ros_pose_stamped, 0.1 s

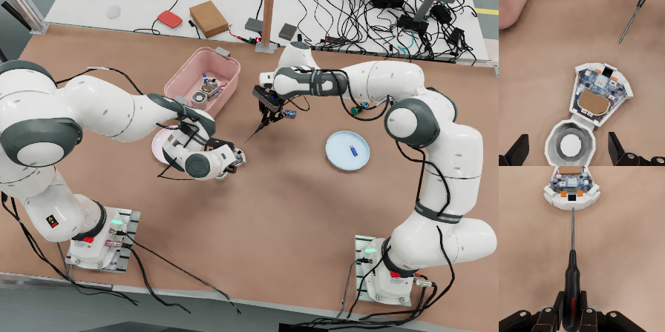R 496 -43 75, -28 24 -93, 64 77 1, 21. L 278 122 65, 43 -4 -90, -14 -99 -3, 86. Camera -184 -28 1122, 41 3 -91, 10 -99 2
right_pose: {position: {x: 0.4961, y: -0.0432, z: 0.0752}, orientation: {x: -0.333, y: -0.924, z: -0.068, w: 0.178}}
right_gripper: {position: 0.0212}
left_pose: {position: {x: 0.2779, y: 0.1222, z: 0.0649}, orientation: {x: 0.973, y: -0.072, z: 0.220, w: 0.003}}
left_gripper: {position: 0.0859}

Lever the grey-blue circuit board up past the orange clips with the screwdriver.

right_pose: {position: {x: 0.5213, y: -0.0347, z: 0.0751}, orientation: {x: -0.473, y: -0.859, z: -0.099, w: 0.166}}
right_gripper: {position: 0.0000}
left_pose: {position: {x: 0.3133, y: 0.1439, z: 0.1567}, orientation: {x: 0.974, y: -0.063, z: 0.216, w: 0.011}}
left_gripper: {position: 0.0863}
